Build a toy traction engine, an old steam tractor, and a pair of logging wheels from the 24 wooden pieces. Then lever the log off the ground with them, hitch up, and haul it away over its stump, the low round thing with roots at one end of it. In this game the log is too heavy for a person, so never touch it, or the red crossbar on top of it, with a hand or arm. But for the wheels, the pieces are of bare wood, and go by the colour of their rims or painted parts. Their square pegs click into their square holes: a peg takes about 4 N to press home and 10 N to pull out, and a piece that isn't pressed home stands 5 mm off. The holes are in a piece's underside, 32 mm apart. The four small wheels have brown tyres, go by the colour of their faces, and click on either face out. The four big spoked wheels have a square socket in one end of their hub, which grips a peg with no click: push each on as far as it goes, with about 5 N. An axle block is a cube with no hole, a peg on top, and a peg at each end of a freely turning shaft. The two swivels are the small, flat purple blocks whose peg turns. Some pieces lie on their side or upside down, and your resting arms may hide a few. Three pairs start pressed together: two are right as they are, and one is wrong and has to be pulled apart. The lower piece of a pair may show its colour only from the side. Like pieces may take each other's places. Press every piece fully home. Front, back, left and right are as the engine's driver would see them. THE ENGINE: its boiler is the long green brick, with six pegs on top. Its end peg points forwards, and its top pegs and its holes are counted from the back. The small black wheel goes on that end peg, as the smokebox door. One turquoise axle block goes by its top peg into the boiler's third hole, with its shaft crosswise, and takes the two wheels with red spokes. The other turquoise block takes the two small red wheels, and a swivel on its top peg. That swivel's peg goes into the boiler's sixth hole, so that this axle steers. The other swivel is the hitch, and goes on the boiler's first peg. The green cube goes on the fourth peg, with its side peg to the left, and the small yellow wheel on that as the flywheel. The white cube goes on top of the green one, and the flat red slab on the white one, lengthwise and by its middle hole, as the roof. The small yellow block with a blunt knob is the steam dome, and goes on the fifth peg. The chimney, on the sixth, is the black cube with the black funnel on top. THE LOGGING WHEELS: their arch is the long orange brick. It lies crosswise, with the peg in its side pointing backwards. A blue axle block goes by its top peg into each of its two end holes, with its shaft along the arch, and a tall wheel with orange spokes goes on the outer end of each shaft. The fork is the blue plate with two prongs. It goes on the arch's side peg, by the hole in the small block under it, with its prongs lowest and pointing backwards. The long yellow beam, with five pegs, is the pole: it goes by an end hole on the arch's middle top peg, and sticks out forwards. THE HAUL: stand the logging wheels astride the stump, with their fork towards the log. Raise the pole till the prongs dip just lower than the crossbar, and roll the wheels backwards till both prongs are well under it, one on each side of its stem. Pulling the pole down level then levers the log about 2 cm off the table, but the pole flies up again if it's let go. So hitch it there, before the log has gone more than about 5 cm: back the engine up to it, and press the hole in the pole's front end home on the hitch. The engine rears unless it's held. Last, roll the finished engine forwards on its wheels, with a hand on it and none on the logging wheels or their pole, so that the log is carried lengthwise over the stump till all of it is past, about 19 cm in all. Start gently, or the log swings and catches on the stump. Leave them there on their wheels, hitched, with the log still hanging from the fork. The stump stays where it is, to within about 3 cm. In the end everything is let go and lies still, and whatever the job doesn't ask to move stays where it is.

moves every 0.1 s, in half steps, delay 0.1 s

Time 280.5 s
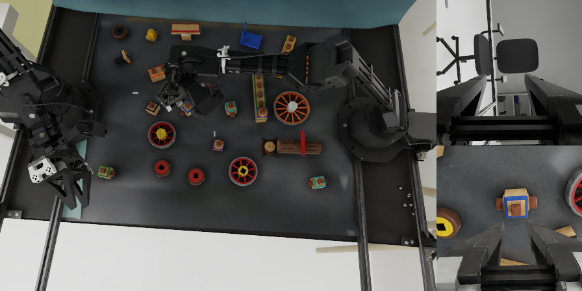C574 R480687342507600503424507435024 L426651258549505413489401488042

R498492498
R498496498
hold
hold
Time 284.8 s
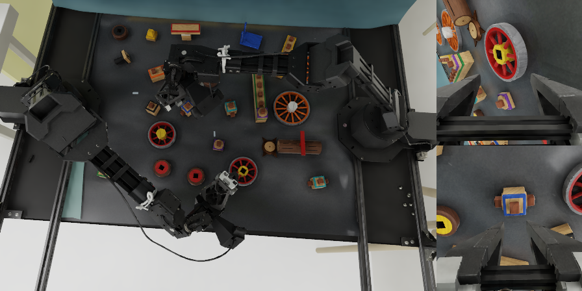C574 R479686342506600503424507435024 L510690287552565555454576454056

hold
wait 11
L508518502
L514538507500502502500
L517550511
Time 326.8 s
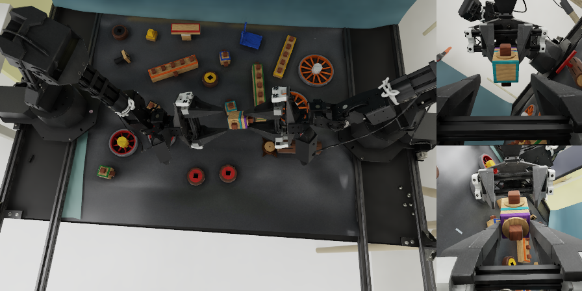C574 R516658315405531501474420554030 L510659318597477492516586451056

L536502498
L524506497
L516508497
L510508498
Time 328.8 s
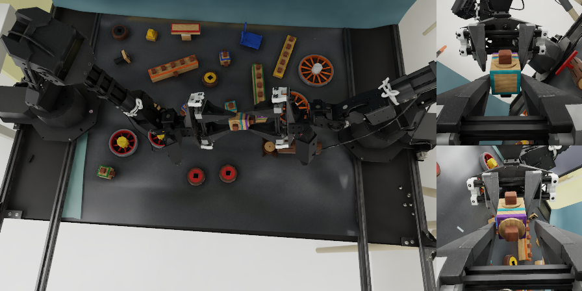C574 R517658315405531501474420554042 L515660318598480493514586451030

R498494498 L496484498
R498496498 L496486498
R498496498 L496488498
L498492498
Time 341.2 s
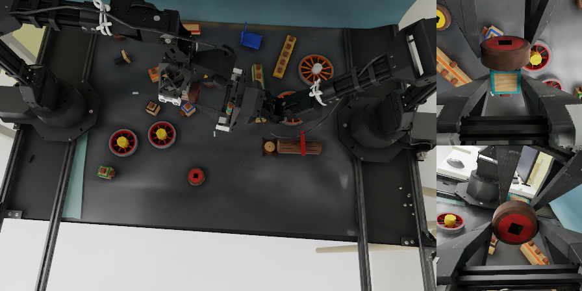C574 R485654331401501516515463592051 L475654334497600495475495403030

R492492502500500500490 L506498498
R494490502 L510496500
R496490502 L510496498
R502492500 L510494500
R510492500 L510494500500500494490
R516492497 L510496500
R522494497 L510496500
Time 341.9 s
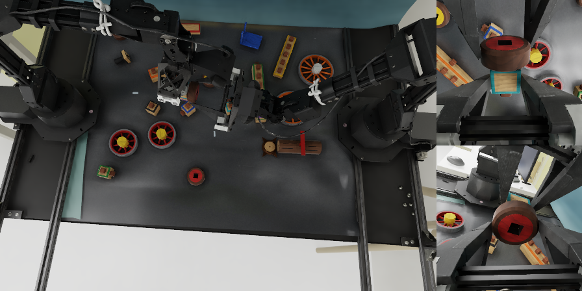C574 R485654331401501516515462592051 L475654334497600496475495403031

R518494495 L506496500
R514492497 L502496498
R510494496 L500496498
R510494498 L500496498
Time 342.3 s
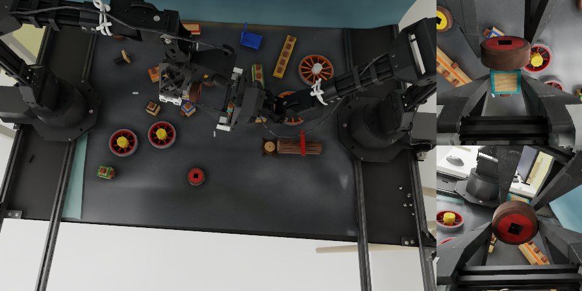C574 R486654331401501516515462591051 L476654335499600496475496403030

R510494496 L498498498
R510496498 L498498496
R508498498
R504496496
R504500498 L496502500
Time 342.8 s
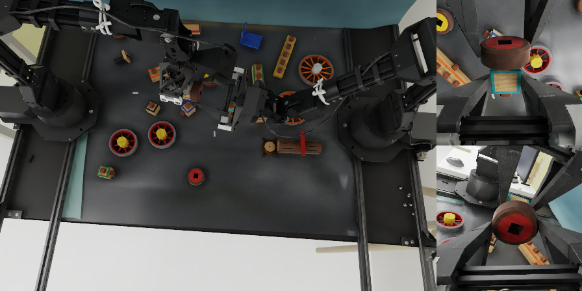C574 R487653331401501516515462591051 L477653334500600495475496403031

L496500502
L494502500
L494502500
L496502498
L496502500
R496500500 L496502500
R492500500 L494502500
R492502502500500500514 L494502500
R492500500500500500513 L496502500
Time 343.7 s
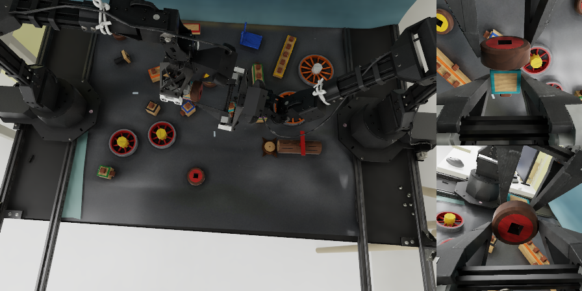C574 R487653331401501516515463592052 L477653334500600495475495403031

R494502502500500500511 L496502502
R494502502 L502504500
R494502502 L502502500
R494504500
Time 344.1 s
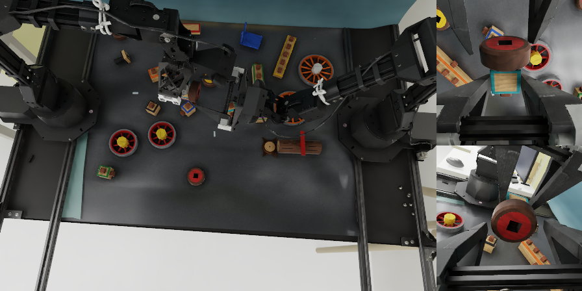C574 R487653331401501516515463592063 L476653334498600495475495403031

R494500500
R496502498
R496502498
hold
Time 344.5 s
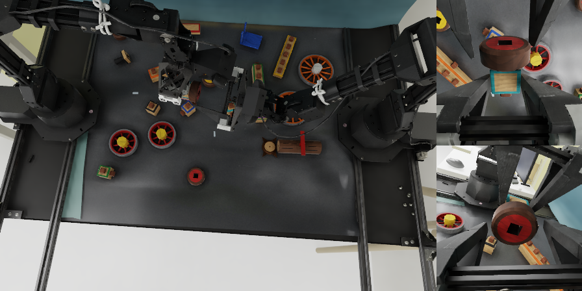C574 R487653331401500516515463592063 L476653334499600495475495403031

hold
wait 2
R524500495 L472482499
R548502488 L444462500
R538514462492492490500 L402442504
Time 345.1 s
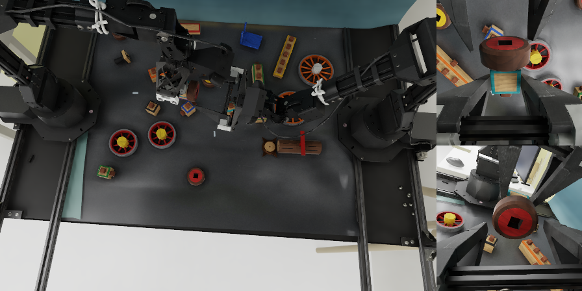C574 R489654331401501517515463592063 L472650335499600495475495403031

R517524435485484483500 L374436504
R474542409477474469500 L360468506
R443550396472468459500 L360506504
R425556391474466451500 L424572501
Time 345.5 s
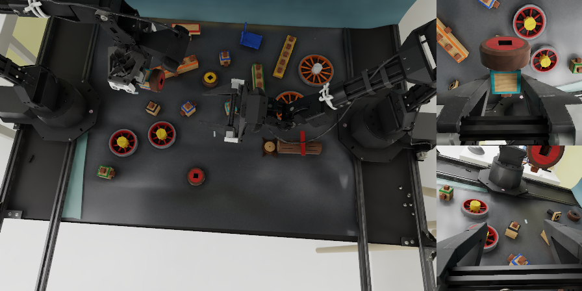C574 R486660318402518503498474597063 L449643336501600495474496403030

R423562389478466445500 L486622501
R433568387481468435500 L522622499
R443566388485470429500 L528602499
R467558395489474422500 L518560499
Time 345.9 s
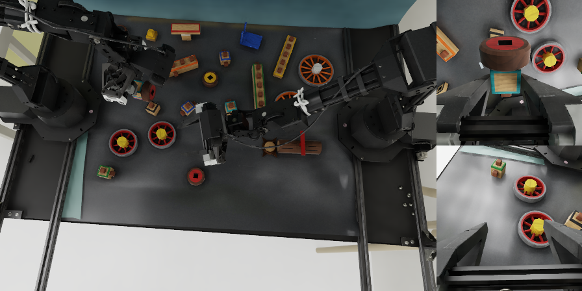C574 R474673299417553481474493596063 L448660335501600495474496404031

R488552402492478420500 L508534500
R511536429502486420500 L502516500
R528524453512492419500 L500514500
R547506478521500421500 L500514500
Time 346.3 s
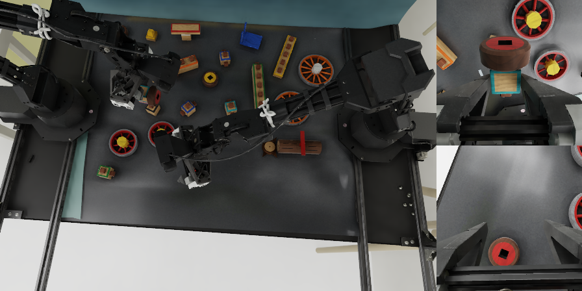C574 R475683286455586474467511594063 L449662335501600495474496404031

R560494491527504423500 L500512500
R560500501527508437500 L500510500
R558514505526510447500 L500506500
R536528500515506469500
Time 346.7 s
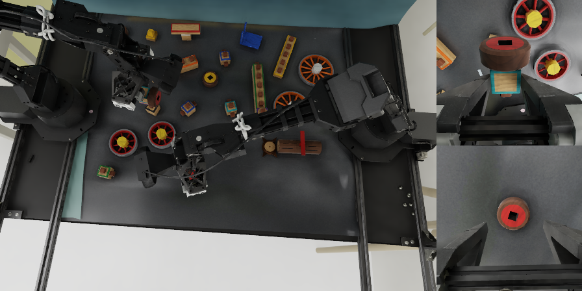C574 R486687287494599490477508597063 L449664335499600495474495404031

R518538497507500488500
R506522496
R504504494
R506494492
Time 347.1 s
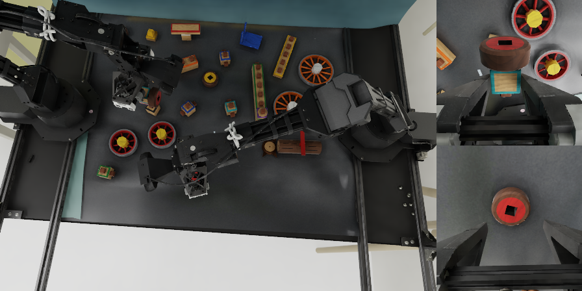C574 R487692288499600494478506597063 L449664335499600495474495403031

R508494492
R508494494
R508492492
R506490492
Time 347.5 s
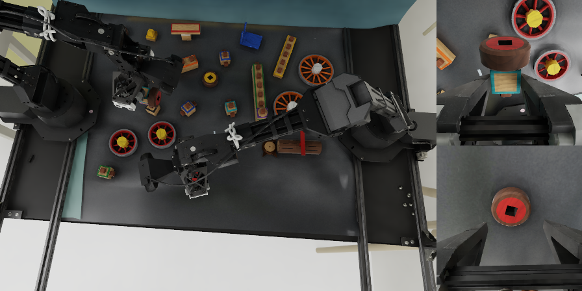C574 R488693287500600494478506597063 L449664335499600495474495403031

R502488496
R500488498
R498486500
R498488500
R498490500
